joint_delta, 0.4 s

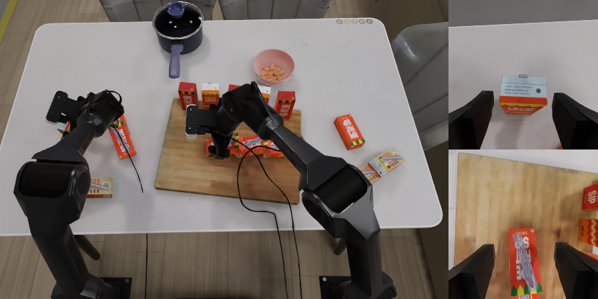R joints 36 123 -108 10 63 -57, 381 28 111, 11 29 -95, 99 -3 11, 68. L joints -3 119 -81 54 59 -113, 435 419 90, 20 69 -69, 97 -22 6, 67. Camera -9 -1 863, 43 0 -90, -1 -100 0

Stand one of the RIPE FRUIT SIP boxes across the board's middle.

R502484490482520495499 L476374563379451737501
